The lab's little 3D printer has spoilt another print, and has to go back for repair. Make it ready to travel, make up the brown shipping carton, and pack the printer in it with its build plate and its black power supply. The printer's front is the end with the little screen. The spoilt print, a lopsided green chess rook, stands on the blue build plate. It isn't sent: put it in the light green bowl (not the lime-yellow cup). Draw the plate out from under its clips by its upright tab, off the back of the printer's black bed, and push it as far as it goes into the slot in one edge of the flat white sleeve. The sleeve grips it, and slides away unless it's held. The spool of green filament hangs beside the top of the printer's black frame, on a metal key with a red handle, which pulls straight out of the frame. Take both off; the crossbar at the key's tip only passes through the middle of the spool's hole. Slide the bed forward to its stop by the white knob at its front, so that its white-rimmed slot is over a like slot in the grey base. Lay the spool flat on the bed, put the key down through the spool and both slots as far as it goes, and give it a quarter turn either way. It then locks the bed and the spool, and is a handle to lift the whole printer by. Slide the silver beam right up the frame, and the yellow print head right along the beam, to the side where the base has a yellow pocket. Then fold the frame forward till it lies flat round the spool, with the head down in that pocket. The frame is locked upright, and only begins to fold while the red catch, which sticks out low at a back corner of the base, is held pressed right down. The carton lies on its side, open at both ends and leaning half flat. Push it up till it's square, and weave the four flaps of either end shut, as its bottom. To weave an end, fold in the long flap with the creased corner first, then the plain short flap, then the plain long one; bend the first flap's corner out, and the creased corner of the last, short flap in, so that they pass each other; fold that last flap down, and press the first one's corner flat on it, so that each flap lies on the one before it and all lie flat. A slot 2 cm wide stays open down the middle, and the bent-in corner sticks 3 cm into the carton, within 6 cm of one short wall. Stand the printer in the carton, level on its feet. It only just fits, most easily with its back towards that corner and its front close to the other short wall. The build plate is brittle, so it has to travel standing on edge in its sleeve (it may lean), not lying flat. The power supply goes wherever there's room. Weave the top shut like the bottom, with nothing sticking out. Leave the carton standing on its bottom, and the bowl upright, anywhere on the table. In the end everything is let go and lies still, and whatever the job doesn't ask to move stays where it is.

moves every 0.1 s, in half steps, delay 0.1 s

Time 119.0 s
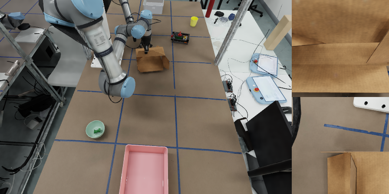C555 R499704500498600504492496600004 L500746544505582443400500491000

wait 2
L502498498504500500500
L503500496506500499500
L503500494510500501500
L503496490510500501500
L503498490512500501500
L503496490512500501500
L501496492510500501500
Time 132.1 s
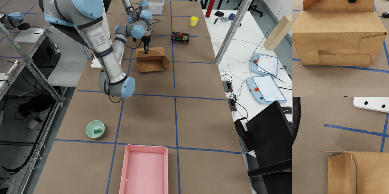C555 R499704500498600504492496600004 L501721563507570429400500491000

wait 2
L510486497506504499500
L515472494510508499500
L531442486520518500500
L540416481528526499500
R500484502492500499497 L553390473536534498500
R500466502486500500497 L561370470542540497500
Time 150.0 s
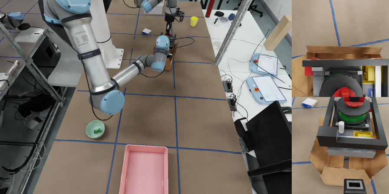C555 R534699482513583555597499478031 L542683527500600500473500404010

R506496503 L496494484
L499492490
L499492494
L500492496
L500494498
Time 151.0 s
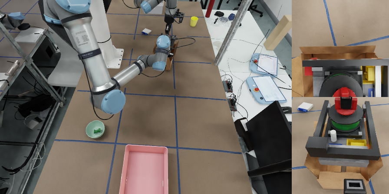C555 R535698483514582555597500475031 L542682525500600500471500404010

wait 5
L500520504
L499536506
L499558504500498500490
L497578504
L496596500
L498608500
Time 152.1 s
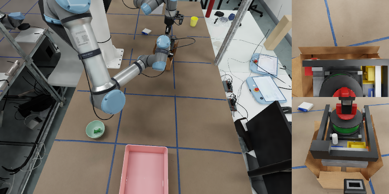C555 R535698483514582555597500475031 L542689526500600499472499404010

L498616498
L498620498
L496614497
L495608495
L495596491
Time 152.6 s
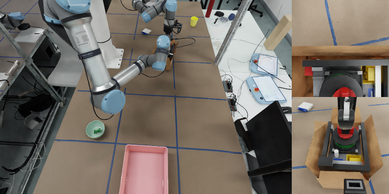C555 R535698483514582555597500475031 L542705525500600499473499404010

L495588489
L495582491
L495580493
L495578495
L496576497
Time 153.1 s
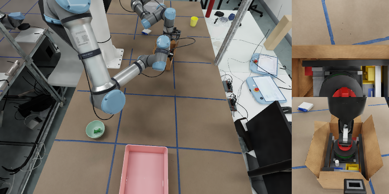C555 R535698483514582555597500475031 L542718524500600499473499404010

L496566499
L496558500
L496542500
L498528500
L498518500500500500520
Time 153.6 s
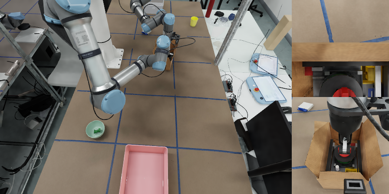C555 R535698483514582555597500475031 L542726524500600499473499404010

L498512498500500500520
L496510500500500500520
L496508500500500500520
L496508500502500500516
L496506500
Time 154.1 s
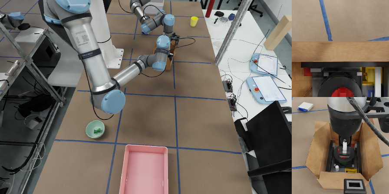C555 R535698483514582555597500475031 L542727524500600499473499404030

L498502500
hold
hold
L502496498
L502496498
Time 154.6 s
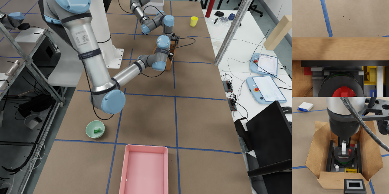C555 R535698483514582555597500475031 L541728524500600500473500404030

L502496498
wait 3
L502478500
L500458500
L500418500
L500384500
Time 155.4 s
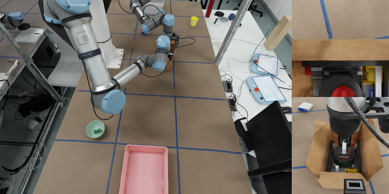C555 R535698483514582555597500475031 L541724524500600500473500404030

L498360502
L497344504
L488360520501494496518
L480382535503488490518
R501498512490500503490 L462406567506478481518
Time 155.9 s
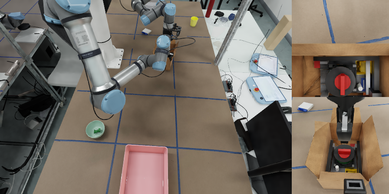C555 R535698483514582555597500475031 L540704525501600500473500404030

R503496522482500504490 L451424597509468473518
R505486544465500510490 L437444625512458466509
R507476560451502512490 L424456638513454462500
R511464577435502516490 L420470649515450458500
R511456589424502519490 L416480655515448456500
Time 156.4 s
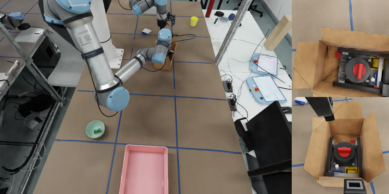C555 R536697489511590542597500474031 L532693541516598507493508401048

R509458592420502522490 L415496658517448456500
R507462590422502522490 L415508660517446456500
R506480582426502521490 L415524658517448456500
R504496578430502519490 L415536658515448456500
R504522568436502518490 L416550655515450456500
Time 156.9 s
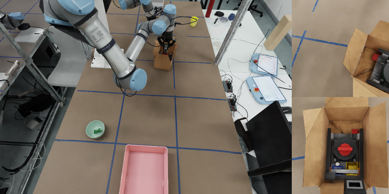C555 R538693502501600503596500473031 L520694564534591523524515404048

R504542562439502515490 L418560651515450456500
R501572544455500512490 L420574649515452458500
R499594528471500508490 L421584645515452458500
R497614512484500504490 L422596640515454460500
R496626500492500501490 L424604638513454460500
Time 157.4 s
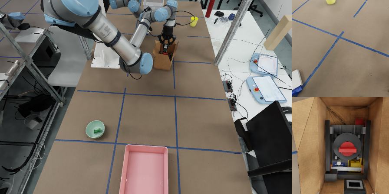C555 R539703509494597478596499473031 L507705586545580540551514415048

R498626496 L426612634513456462500
R497626488 L427620632513458462500
R497608490 L429628630514458464500
R497592492 L431634627514460464500
R497574494 L436630617512464468500
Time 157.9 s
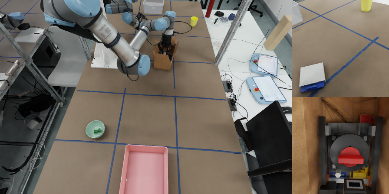C555 R538721509495597477596499473031 L497722606548567556571507430048

R498562496 L440624606510466471500
R500544496 L452602586509474477500
R500530496 L462584569508478481500
R500518496500500500514 L474556548504486487500
R500510498500500500514 L482536530503492494500
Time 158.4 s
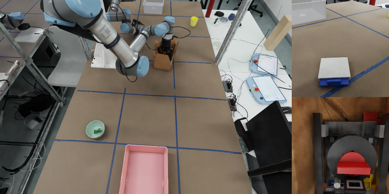C555 R538728509495597477596499473031 L490738619547558566582500442048

R500506498500500500514 L488520518501496496500
R500504498500500500514 L493512511
R500502498500500500514 L495506507
L497504504
L497502504
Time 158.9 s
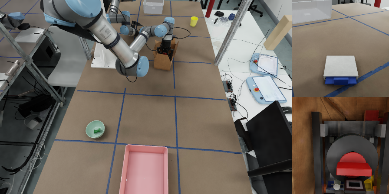C555 R538729508495597477596499473045 L488740621547557568583499444048

hold
hold
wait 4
R500478504 L512496515
R501460506 L522490532500500502500
R503420510 L534496550
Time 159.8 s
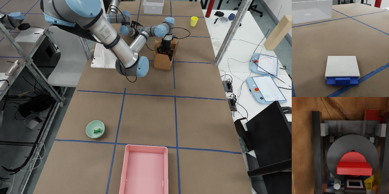C555 R538728508494597476596499473045 L488741622547557568582499443048

R506384513 L544502565
R505352505506500499500 L544514565
R504330498512500499500 L540522560
R499324474526500495500 L529520543
R494324454539498489500 L520516528
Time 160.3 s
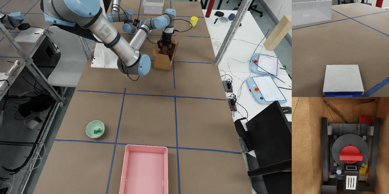C555 R538708509495598480596499473045 L494742631547557568582500443048

R490336431551498486500 L512510517500500502460
R483346413559498485500 L507506511500500502460
R482368405564498482500 L505502507500500502460
R480388400568498482500 L502502504
R478420400568498482500 L502500502500500500461
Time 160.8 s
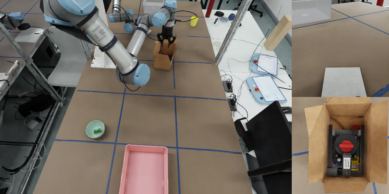C555 R537688499501600505596500473045 L496743633546558568582500443034

R478446402568496482500 L500500500500500500470
R478478402568496482500 L500500500500500500470
R478504400569496484500 L500500500500500500470
R475540398569496484500
R475570394569496484500
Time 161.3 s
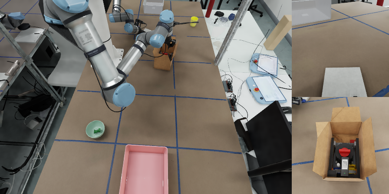C555 R534682484511589543597500475045 L496743633546558568582501443030

R476590400563498484500
R476602406559498485500
R480594420549498488500
R480584436539498491500
R484558456526498495500
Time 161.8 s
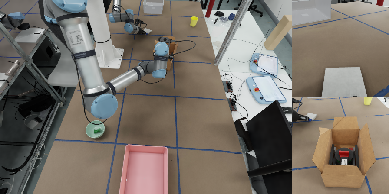C555 R532694471517572568597500476045 L496743633546558568582501443030

R491536473516500496500
R494520485508500499500
R497512492
R500506496
R500504498
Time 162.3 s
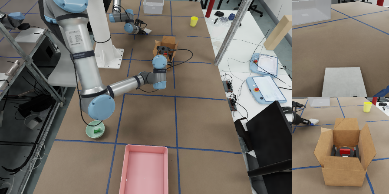C555 R530699468518567572597500476045 L496743633546558568582501443030

hold
hold
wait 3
L500478498
L500456498
L505428491502504502490
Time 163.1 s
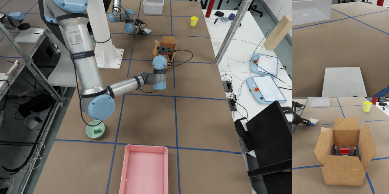C555 R530699467518567572597500476045 L496742633546558568582501443030

L508408487505508505490
L523392471510522517490
L537380453513536527490
L549372436517548536490
L555370423519556542490
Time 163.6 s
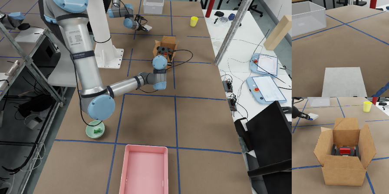C555 R530699468518567572597500476045 L498727629548559565576510436030

L560370416522562546490
L564372412524564547490
L565374409524566549490
L567378407524568549490
L567384405524570551490
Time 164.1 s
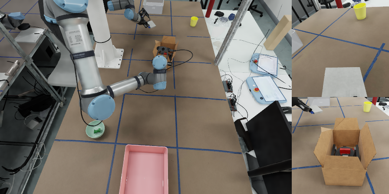C555 R530699468518567572597500476045 L507709615552565556546534418030

L567388405524570551490
L567396403525570553490
L566400401525572553490
L568408399525572553490
L568414399527574555490
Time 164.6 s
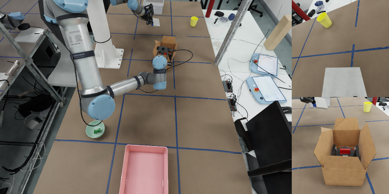C555 R530699468518567572597500476045 L517693600551573546502552415030

L570422397527576555490
L570430397527576557490
L572438395527576557490
L571446393527576559490
L571454393527578559490
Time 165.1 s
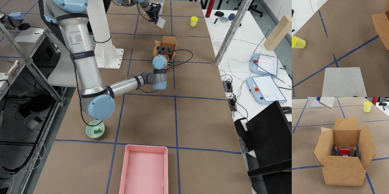C555 R530699468518567572597500476045 L526683586545580538458557429030

L571460393527578559490
L573470392527578559490
L573478392527578559490
L573488390527578559490
L573496392528580561490
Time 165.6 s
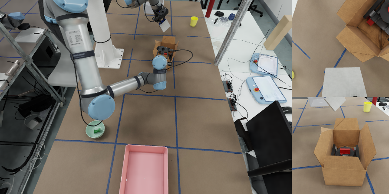C555 R530699468518567572597500476045 L537678568532588535416544467030

L573506392528580561490
L573514392528578561490
L568520401525574557490
L563524408522568552490
L551522425519554542490
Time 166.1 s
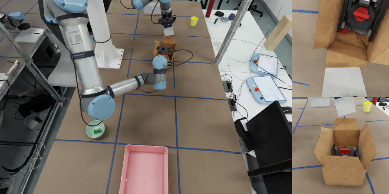C555 R530699468518567572597500476045 L546680554519591537402519505030

L541520441514544535490
L530512462511528523490
L519506477506518513490
L513502488503510508490
L507500495
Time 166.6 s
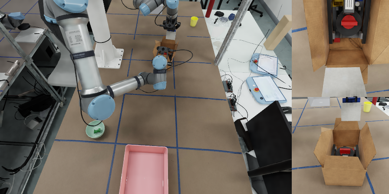C555 R530699468518567572597500476045 L552683545512591541404501528030

L506498497
L504498500
L504498500
hold
hold
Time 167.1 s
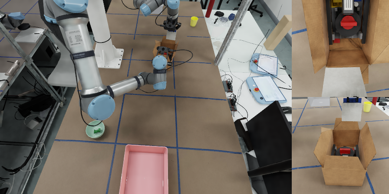C555 R530699468518567572597500476045 L552683545512591541404500529030

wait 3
L498520500504498500490
L498540500508498499490
L496568502510498499490
L496588500510498499490
L496602502508500499490
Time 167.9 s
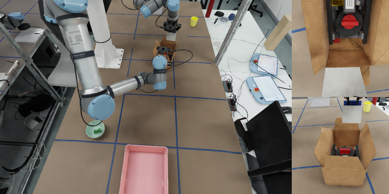C555 R530699468518567572597500476045 L553688545512590543404500528030

L499612506506500499490
L499618510
L499620510
L499622510500500500490
L499622512
